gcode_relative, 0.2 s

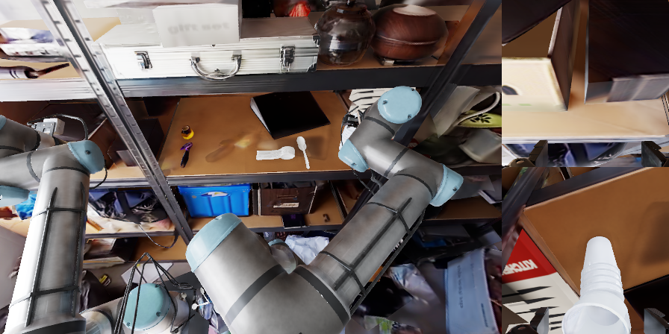R 459 -465 170, 66 -26 -70, 35 94 -2, 88. L 380 464 120, 48 -3 -88, -3 -100 2, 88. Camera -129 -66 637, 67 -1 -74, -3 -100 -2

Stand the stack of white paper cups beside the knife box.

T1 G91 G1 X-7.4 Y2.7 Z5.1
